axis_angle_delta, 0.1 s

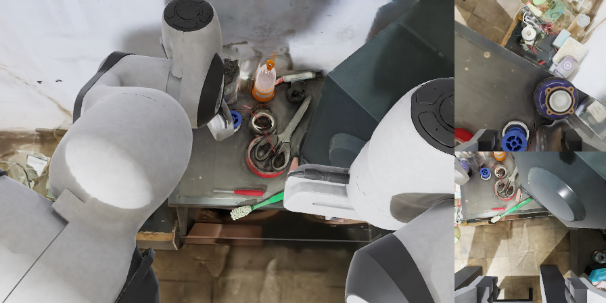R 360 -178 349, -1 0 -100, -3 -100 0, 56. L 618 64 93, 1 -2 -100, 83 55 0, 50. Camera 189 -31 959, 36 4 -93, 11 -99 0

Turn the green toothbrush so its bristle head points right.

right position: -1.2 -3.3 0.3; rotation: -0.04 -0.28 0.96 1.4; gripper: 5.6
left position: -5.3 -0.8 0.7; rotation: 0.84 0.34 -0.41 1.6; gripper: 5.0
